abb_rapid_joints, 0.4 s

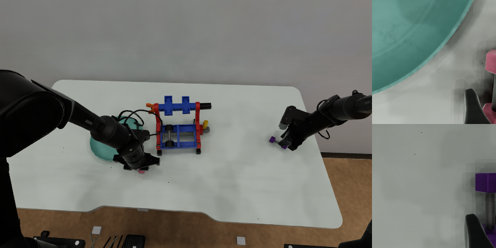R joints -16 129 -72 29 36 -98, 393 -346 41, 12 23 -97, 86 -50 -1, 28. L joints -29 121 -48 23 15 -51, 274 161 19, 10 1 -99, -2 -100 -1, 29. Camera 10 -9 658, 58 3 -82, 6 -100 0
T_ROB_R: MoveAbsJ [-16.4,129.1,-72.3,28.8,36.0,-97.5], vmax, fine, tool0;
T_ROB_R: g_MoveTo 28.1;
T_ROB_L: MoveAbsJ [-29.1,121.0,-47.5,23.4,15.5,-51.2], vmax, fine, tool0;
T_ROB_L: g_MoveTo 29.2;

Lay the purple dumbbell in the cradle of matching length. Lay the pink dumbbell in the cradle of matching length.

T_ROB_R: MoveAbsJ [-15.4,131.8,-73.3,30.5,33.4,-98.7], vmax, fine, tool0;
T_ROB_R: g_MoveTo 27.3;
T_ROB_L: MoveAbsJ [-28.5,122.1,-48.7,24.6,14.6,-52.3], vmax, fine, tool0;
T_ROB_L: g_MoveTo 28.0;
